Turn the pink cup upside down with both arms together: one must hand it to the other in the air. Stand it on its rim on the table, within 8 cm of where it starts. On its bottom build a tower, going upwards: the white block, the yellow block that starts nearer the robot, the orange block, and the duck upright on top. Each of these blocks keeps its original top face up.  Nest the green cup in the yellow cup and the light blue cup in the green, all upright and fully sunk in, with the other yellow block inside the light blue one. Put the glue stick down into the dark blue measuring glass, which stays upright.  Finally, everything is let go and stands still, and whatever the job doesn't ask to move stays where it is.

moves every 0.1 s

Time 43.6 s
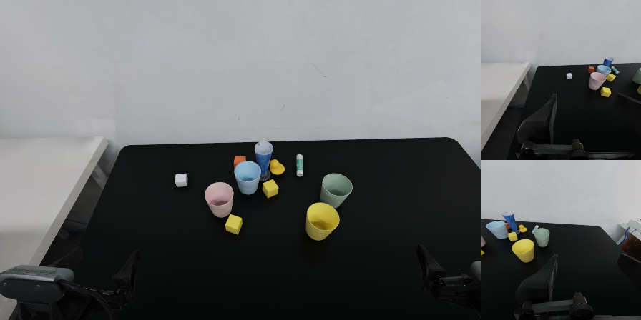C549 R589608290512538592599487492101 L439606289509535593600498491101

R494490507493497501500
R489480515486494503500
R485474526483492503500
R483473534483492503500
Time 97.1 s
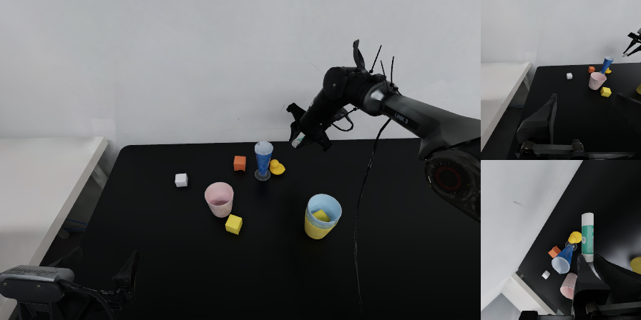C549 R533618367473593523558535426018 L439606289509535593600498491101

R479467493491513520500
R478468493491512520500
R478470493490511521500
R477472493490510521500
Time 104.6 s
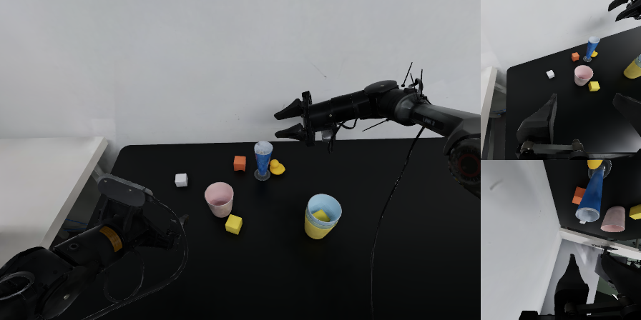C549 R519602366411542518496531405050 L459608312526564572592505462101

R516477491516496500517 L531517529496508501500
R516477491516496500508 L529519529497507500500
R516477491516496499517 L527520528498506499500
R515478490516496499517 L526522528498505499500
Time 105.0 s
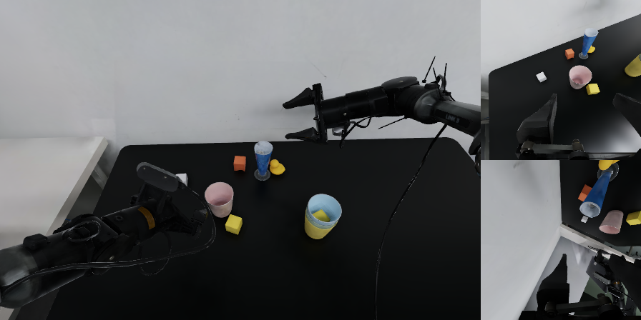C549 R524596363410540520501547412074 L468617320530569566589504455101

R514480491515497499508 L523522526498505499500
R510484493511498500500 L517515519500504499500
R509486494509498500512 L514513515500503498500
R508487494508499500512 L511512514
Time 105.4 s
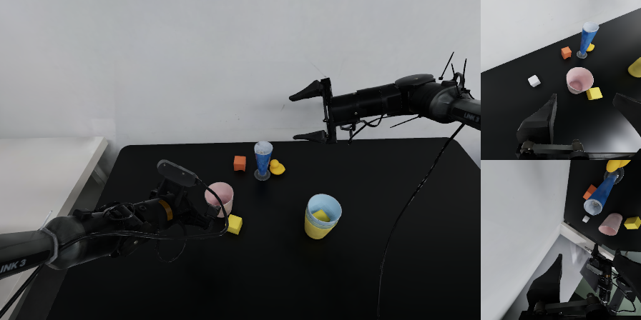C549 R527592361410538521505557418087 L473623326533571563587502451101

R508488494508499500505 L510512513
R507489495507499500500 L509510512501501499500
R506490496506499500500 L507508511501501498500
R505491497505500500500 L507506509
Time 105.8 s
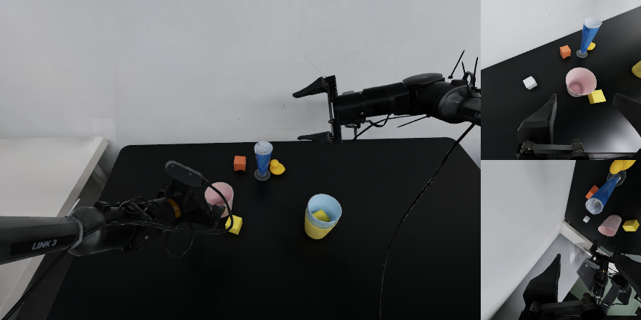C549 R529591359410537522507562422090 L475628329534571562587501450101

R505491497505500501500 L506505508
R505492497504500501500 L506504508500501499500
R505492497504500500500 L505504508
R504492497504500500500 L505504508
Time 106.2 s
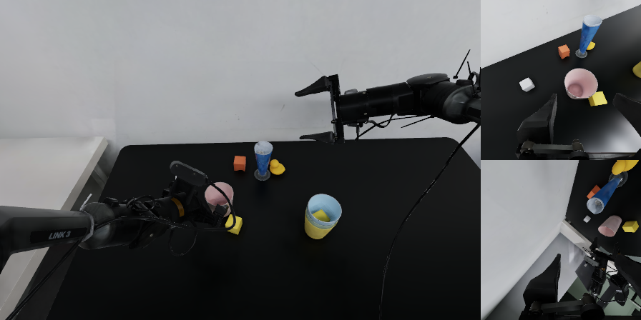C549 R529589359410536522508565424090 L476630330535571561586501449101

R503493498503500500500 L504503506
R503494498 L503500505
R503495499 L502498504
R503495499 L502498504
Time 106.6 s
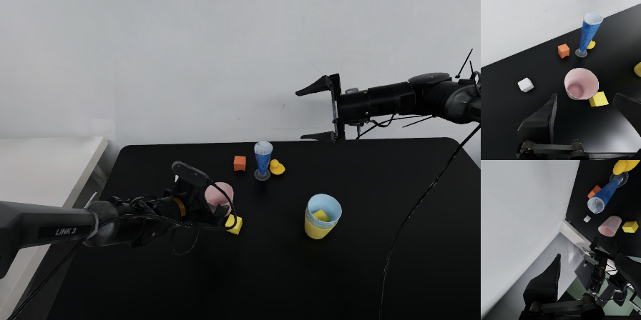C549 R530589358410536522508566425090 L476631331535571560586501449101

R502495499 L502498504
R502496499 L502498503
R501498500 L501498503
L501499502
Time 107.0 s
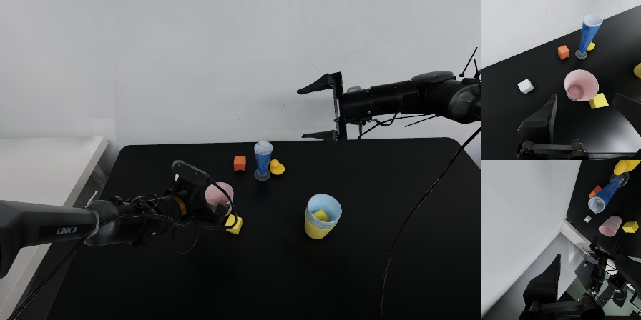C549 R530588358410536523508567426090 L477630331536571561586501449101

hold
hold
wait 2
L504508506
L507514512
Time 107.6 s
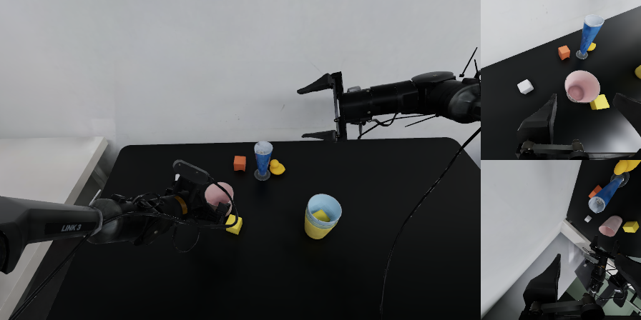C549 R530588358410536523508567426090 L477632333535571561586500450101

L508517514
L507511509
L507508507
L507507507
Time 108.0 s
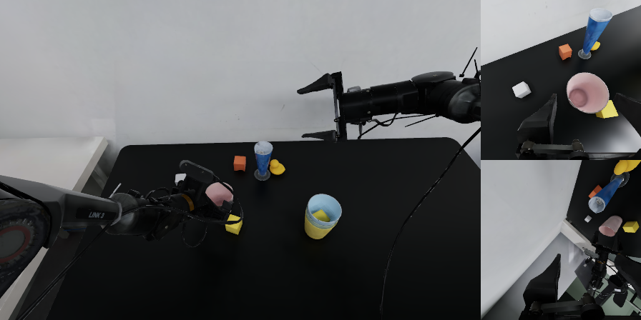C549 R530588358410536523508567426090 L479636337535571561587500450101

L506508507
L506507506
L505506505
L505506504
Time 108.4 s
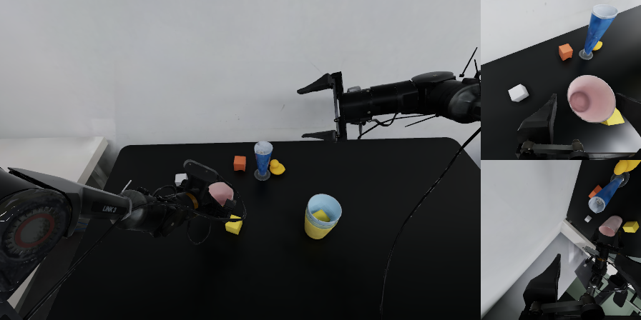C549 R530588358410536523508567426090 L480639339535571561587500450101

L505506504
L505505504
L504503502
L503501500
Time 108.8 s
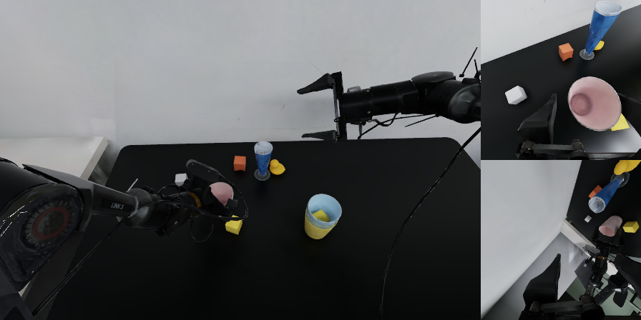C549 R530588358410536523508567426090 L481640340535571561587500450101

L502500499
L502500499
L502500499
L502500499
L501500499500500500469
L501500500500500500469
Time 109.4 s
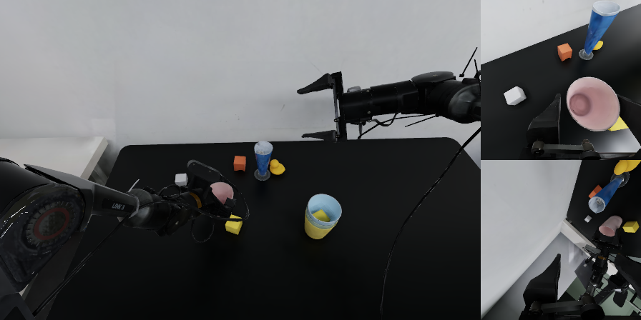C549 R530588358410536523508567426090 L482640340535571561586500450081

L500500500500500500483
hold
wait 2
R496499500 L501485501500499499504
R493499500 L502470502501498498500
